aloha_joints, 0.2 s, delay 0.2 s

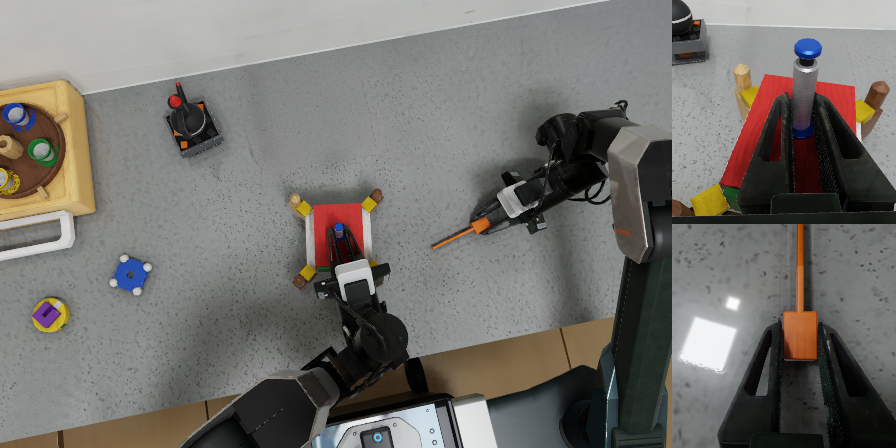R joints -7 137 -88 59 47 -121, 333 -252 19, -20 75 -63, 97 24 -2, 19. L joints -64 131 -53 -68 67 -9, 339 -7 133, 99 5 -16, 5 -100 1, 12. Camera 199 27 902, 20 -4 -98, -20 -98 0
[-1.116, 2.278, -0.932, -1.190, 1.164, -0.156, 0.13, -0.124, 2.392, -1.530, 1.027, 0.823, -2.119, 0.22]

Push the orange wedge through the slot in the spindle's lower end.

[-1.116, 2.278, -0.932, -1.190, 1.164, -0.156, 0.00, -0.012, 2.188, -1.370, 0.772, 0.810, -1.744, 0.00]
